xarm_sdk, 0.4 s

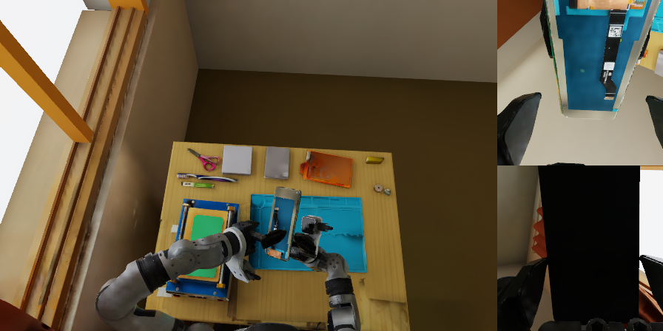R 264 -24 231, 16 61 77, 30 72 -63, 76. L 264 12 276, 47 -69 -55, 34 72 -61, 81. Camera 48 44 1086, 41 3 -91, 7 -100 0
right.set_servo_cartesian([263.8, -24.0, 231.2, -39.1, -4.2, -19.5])
right.set_gripper_position(790)
left.set_servo_cartesian([263.9, 12.2, 275.6, -131.9, 34.9, -172.7])
left.set_gripper_position(844)

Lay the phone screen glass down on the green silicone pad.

right.set_servo_cartesian([263.2, -22.3, 231.9, -38.9, -4.5, -19.3])
right.set_gripper_position(681)
left.set_servo_cartesian([269.9, 8.1, 273.7, -136.2, 36.5, -172.9])
left.set_gripper_position(850)
